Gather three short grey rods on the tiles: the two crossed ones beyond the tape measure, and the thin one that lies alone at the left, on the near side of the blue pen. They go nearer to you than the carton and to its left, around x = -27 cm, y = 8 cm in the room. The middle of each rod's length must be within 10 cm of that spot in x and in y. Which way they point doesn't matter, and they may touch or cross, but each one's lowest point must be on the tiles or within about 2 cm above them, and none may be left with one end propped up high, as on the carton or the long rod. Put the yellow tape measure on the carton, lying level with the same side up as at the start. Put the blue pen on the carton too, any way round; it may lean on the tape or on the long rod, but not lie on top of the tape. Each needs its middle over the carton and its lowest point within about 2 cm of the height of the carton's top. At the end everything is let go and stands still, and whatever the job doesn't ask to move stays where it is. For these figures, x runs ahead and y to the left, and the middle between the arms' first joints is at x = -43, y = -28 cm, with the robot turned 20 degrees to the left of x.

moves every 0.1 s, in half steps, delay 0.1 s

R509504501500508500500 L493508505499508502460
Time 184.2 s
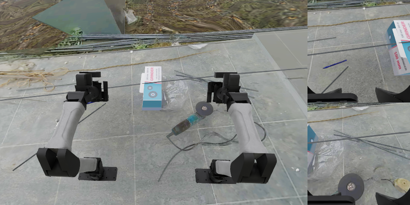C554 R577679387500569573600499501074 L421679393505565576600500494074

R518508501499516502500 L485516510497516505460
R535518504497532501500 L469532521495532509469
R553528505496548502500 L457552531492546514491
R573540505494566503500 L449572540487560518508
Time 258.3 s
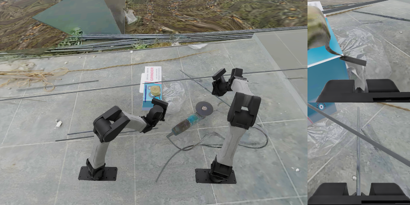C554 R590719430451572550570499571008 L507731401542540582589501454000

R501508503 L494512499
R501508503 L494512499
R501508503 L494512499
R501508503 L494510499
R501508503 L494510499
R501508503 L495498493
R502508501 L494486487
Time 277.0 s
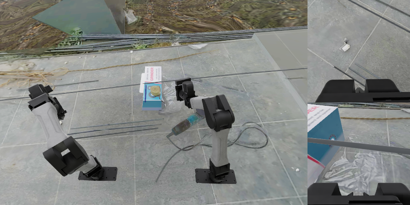C554 R536730434472554579594501533022 L373686364469585542580500560000

R531498530508516498500
R529498526508514498500
R529498526508514498500
R529496526508514498500
R529496526508514498500
R529496526508514498500
R529496526508514498500
R529496526508514498500
R529496526508514498500
R529496526508514498500
R529496526508514498500
R529496526508514498500
R529496526508514498500
R529494526508514498500
R531492527508514498500
R530492529508514498500
R530490529508514498500
R531490530508514498500
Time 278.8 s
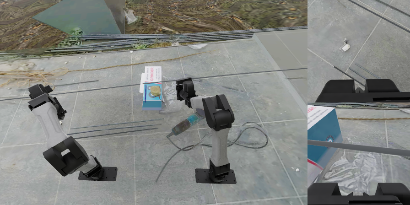C554 R537730435472554580595501532022 L373686364469585542580500560000

R530490529507514500500
R530488529507514500500
R528488528507514500500
R526490527508514498500
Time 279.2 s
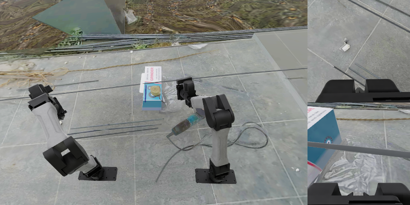C554 R538730435473553580595501532022 L373686364469585542580500560000

R525490524508512498500
R524490523507512500500
R524490523508512498500
R524490523508512498500
R524490523507512500500
R524490523508512498500
R524490523508512498500
R524490523507512500500
R524490523507512500500
R524490523508512498500
R523488525508512498500
R524486523507512500500
R524484523507512500500
R524482523507512500500
R524478523508512498500
R524474523508512498500
R524472523508512498500
R524466523507512500500
R524460523508512498500
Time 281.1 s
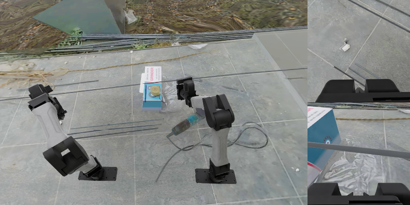C554 R538730436473554580595501532022 L373686364469585542580500560000

R528450519508514498500
R532442512508514498500
R559422497505524499500
R582402482504534498500
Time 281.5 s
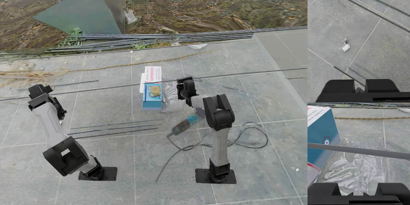C554 R539730435474556579595501530022 L373686364469585542580500560000

R615386465501552498500
R630368459503566499500
R632358463508574502500
R631352469513578505500
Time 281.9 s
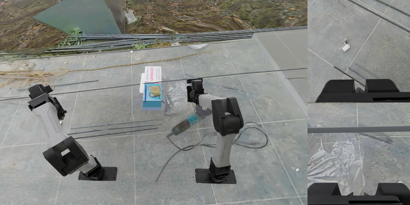C554 R562726421501571571600496503022 L373686364469585542580500560000

R632364463515582506500
R637376454515584506500
R639388447514586508500
R632396443516584509500
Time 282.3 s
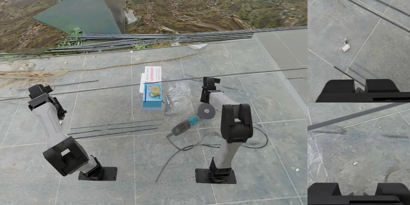C554 R583718407527577558593495464022 L373686364469585542580500560000

R630406434515584506500
R631416430515584506500
R622418437524582507500
R615416449532580505500
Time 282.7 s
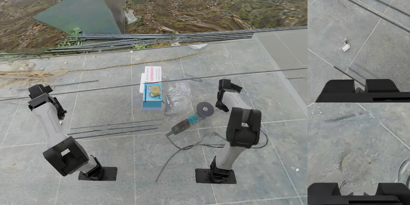C554 R604718385544585528570487430022 L373686364469585542580500560000

R617418454537578503500
R620424456539578500500
R624436456539578497500
R628446458540576495500
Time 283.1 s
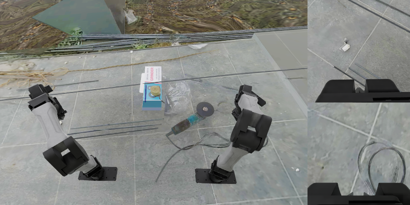C554 R619718364545589502535485407022 L373686364469585542580500560000

R620460479543562490500
R613476500543550486500
R587488537542528483500
R569496561542514480500
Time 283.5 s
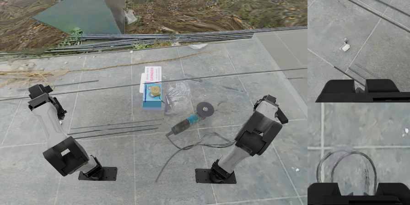C554 R631720348540591487504484401022 L373686364469585542580500560000

R556486579542504476500
R555472589544502472500
R557460593545502470500
R557458593545502470500
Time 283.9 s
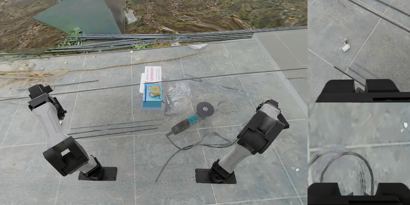C554 R631724347538591485503482402022 L373686364469585542580500560000

R556458590545500470500
R556456590545500470500
R557456586542500471500
R553456577537500473500
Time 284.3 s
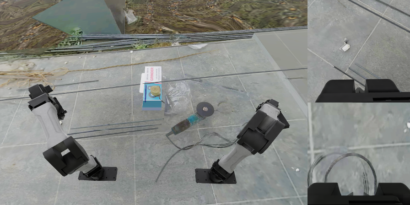C554 R632724349539592489502487401022 L373686364469585542580500560000

R549458567531500474500
R544460556527500477500
R535470543521500480500
R524482530514498487500
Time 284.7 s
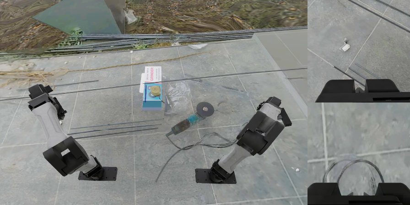C554 R635721354545589497501497400022 L373686364469585542580500560000

R516494521507498492500
R507500511
R502502504
R498506499
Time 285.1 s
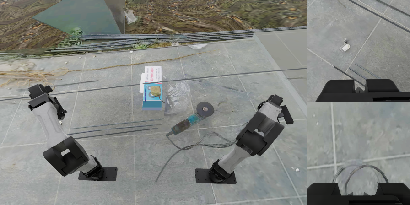C554 R638719358549587503501502400022 L373686364469585542580500560000

R498506496
R499506495
R499506495
R499506495
R499506495
R499506495
R499506495
R499506495
R502518497497502501500
R506530497497504501500
R510544499497506501500
R510552499497506501500
